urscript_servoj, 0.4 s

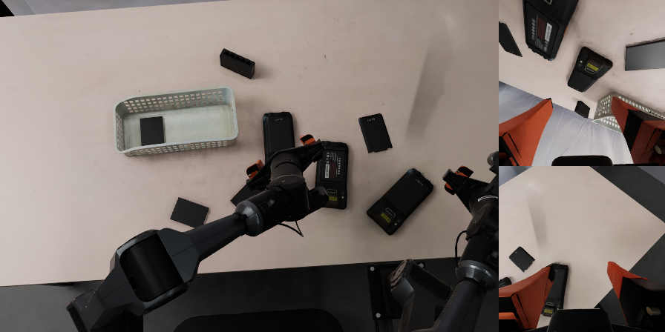R joints -41 52 -28 0 38 -1, 165 -444 167, 41 -37 -83, -68 -74 -1, 85. L joints -67 117 -85 38 50 69, 289 -82 110, 57 -6 -82, -33 90 -29, 95. Camera 2 17 1105, 26 -3 -96, -10 -99 0
servoj([-0.7193, 0.9060, -0.4882, -0.0082, 0.6581, -0.0123]) # right
rq_move(37) # right
servoj([-1.1745, 2.0449, -1.4822, 0.6622, 0.8677, 1.2039]) # left
rq_move(13) # left

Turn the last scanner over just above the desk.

servoj([-0.7292, 0.9120, -0.4781, 0.0030, 0.6298, -0.0480]) # right
servoj([-1.4274, 2.2744, -1.6923, 0.8210, 0.9446, 1.4365]) # left
rq_move(11) # left
